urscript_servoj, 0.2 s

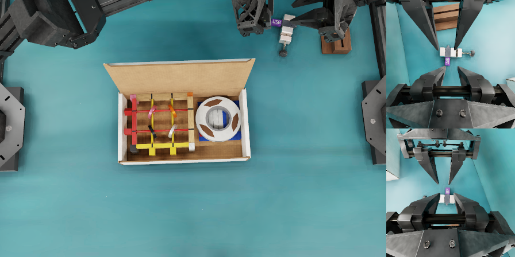R joints -69 -1 57 86 41 -131, 237 -231 73, 13 75 -64, 98 -18 -1, 33. L joints 26 59 -53 -24 58 44, 237 -170 49, -10 -55 -83, -98 18 1, 29. Camera -166 4 766, 21 0 -98, -2 -100 0
servoj([-1.2119, -0.0125, 0.9876, 1.5055, 0.7073, -2.2898]) # right
rq_move(122) # right
servoj([0.4537, 1.0353, -0.9302, -0.4129, 1.0129, 0.7737]) # left
rq_move(138) # left

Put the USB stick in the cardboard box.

rq_move(125) # right
servoj([0.4644, 1.0760, -1.0167, -0.4217, 1.0351, 0.7765]) # left
rq_move(136) # left
